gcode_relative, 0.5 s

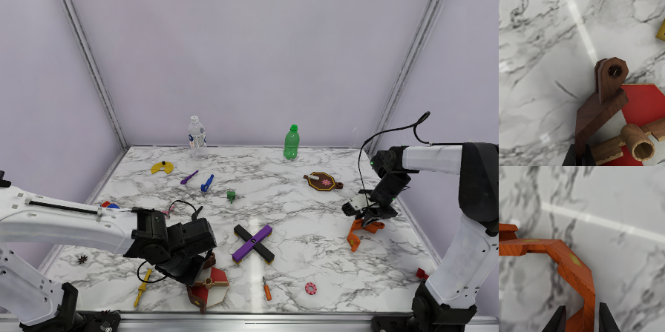R 290 -360 52, -9 26 -96, 96 27 -1, 22. L 126 147 47, 24 -10 -97, -39 -92 0, 7. Camera -174 1 659, 77 -1 -64, 0 -100 1

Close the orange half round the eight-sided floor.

T1 G91 G1 X-0.5 Y1.8 Z-6.2 A0.0 B0.0 C0.0 S23.0
T2 G91 G1 X0.0 Y0.0 Z0.0 A0.0 B0.0 C0.0 S0.0
